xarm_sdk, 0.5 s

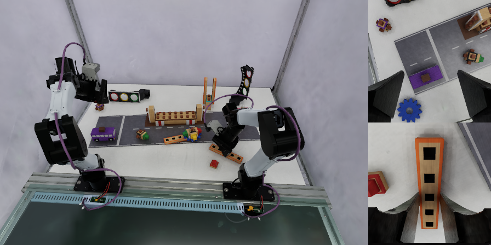R 192 -230 20, 14 30 -95, 87 -50 -3, 31. L 288 349 238, 76 -20 -62, -26 -97 0, 87. Camera -459 -83 819, 72 5 -69, 6 -100 -1
right.set_servo_cartesian([191.8, -230.4, 20.3, -178.3, -19.0, 59.7])
right.set_gripper_position(301)
left.set_servo_cartesian([288.4, 348.7, 238.4, 180.0, -51.5, -14.9])
left.set_gripper_position(848)

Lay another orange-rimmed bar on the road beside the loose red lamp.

right.set_servo_cartesian([193.7, -229.4, 18.1, -178.7, -19.5, 59.9])
right.set_gripper_position(0)
left.set_servo_cartesian([288.4, 348.8, 238.3, 180.2, -51.6, -15.1])
left.set_gripper_position(846)
